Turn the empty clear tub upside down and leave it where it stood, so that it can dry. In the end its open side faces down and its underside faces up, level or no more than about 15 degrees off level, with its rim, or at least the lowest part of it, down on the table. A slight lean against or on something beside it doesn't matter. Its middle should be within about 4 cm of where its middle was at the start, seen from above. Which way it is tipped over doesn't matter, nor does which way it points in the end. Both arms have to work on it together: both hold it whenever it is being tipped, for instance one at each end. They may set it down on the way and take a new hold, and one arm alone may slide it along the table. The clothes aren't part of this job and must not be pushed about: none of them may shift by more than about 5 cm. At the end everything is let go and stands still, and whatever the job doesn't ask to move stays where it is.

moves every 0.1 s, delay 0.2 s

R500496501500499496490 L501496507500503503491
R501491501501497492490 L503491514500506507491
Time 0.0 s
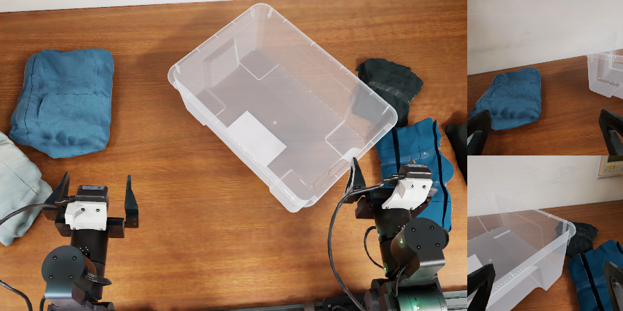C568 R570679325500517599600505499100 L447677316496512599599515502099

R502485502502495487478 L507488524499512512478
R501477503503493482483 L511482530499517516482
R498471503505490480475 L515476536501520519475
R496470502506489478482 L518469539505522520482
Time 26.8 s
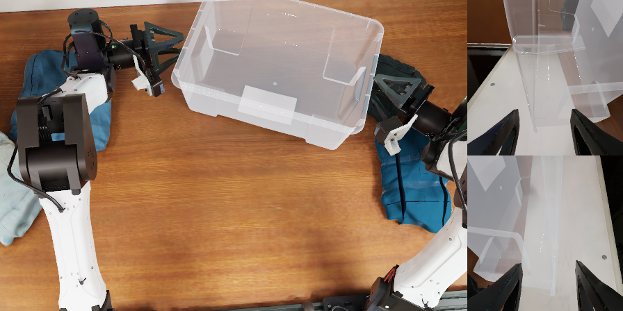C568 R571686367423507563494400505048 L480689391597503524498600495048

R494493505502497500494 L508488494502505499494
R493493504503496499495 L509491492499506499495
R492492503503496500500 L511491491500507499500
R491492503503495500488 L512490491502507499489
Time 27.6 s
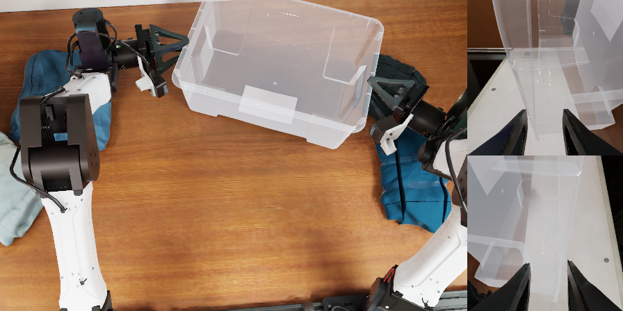C568 R570687368423508563495400506030 L481688391597503523498600497030

R489490500503494500488 L513490490502508498488
R489492499502494500489 L514493490499508498489
R489494498501495501491 L514495490499508499491
R489496497500495501493 L514495490499507499493
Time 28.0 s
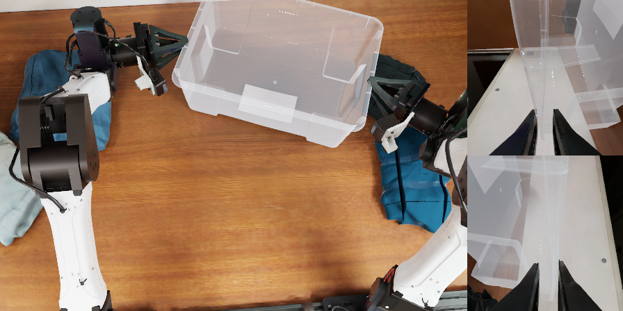C568 R571685369423507563493400503012 L481686391597502523498600500012

R489498496499496501495 L515497491501507499495
R489499496499496501495 L514499491500507499495
R489498496500496501495 L514499491500507499500
R489499496499496501495 L514499491500507499500
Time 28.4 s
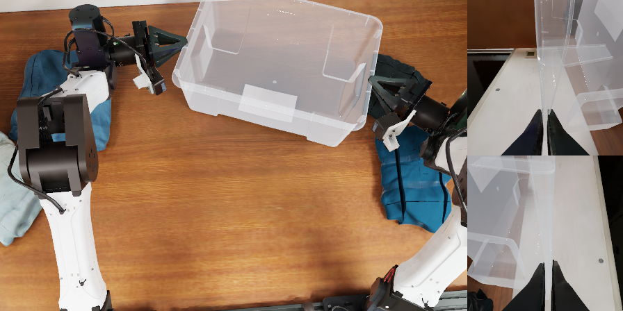C568 R571684369422506563493400502006 L481685391597502523498600499005

R488499496499496501504 L514499491500507499504
R488499496499496501500 L514498491500507499500
R488499496499496501500 L514498491500507499500
R488499496499496501500 L514498491500507499500
R489499496499496501500 L514498491500507499500
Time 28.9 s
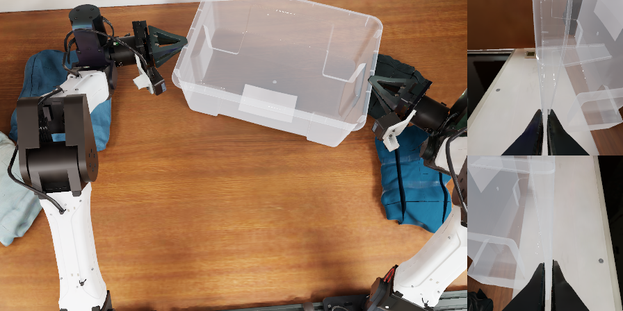C568 R571684369422506563493400502006 L481685391597502523498600500005

R488499496499496501500 L514498491500507498500
R488499496499496501500 L514498491500507498500
R489499496499496501500 L514500491498507498500
R489499496499496501500 L514503491497506499500
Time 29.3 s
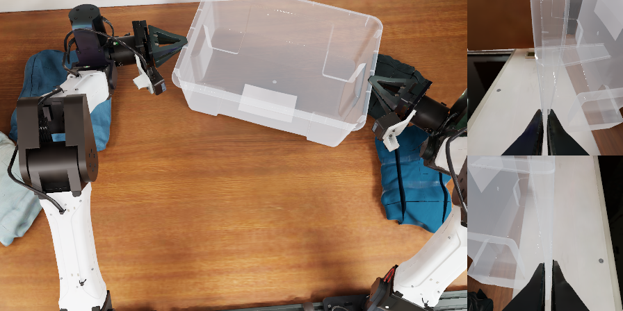C568 R571684369422506563493400502006 L481684391597502522498600502005

R488499496499496501500 L514503491497506499500
R489486498498494503500 L515489488495506498500
R489472500496492506500 L515474486493506497500
R488456501491490510500 L517457482485506495500
